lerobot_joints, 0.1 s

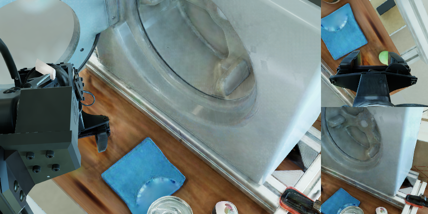R joints 49 3 43 -1 48 -9, 147 173 97, -2 -6 -100, -86 51 -1, 50. Camera 8 -135 680, 40 38 -83, 70 -72 0
{"j1.pos": 49.0, "j2.pos": 3.1, "j3.pos": 42.9, "j4.pos": -1.3, "j5.pos": 47.6, "j6.pos": -9.3, "grip.pos": 100}

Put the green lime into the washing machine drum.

{"j1.pos": 53.0, "j2.pos": 5.8, "j3.pos": 41.7, "j4.pos": -0.8, "j5.pos": 44.7, "j6.pos": -11.1, "grip.pos": 100}
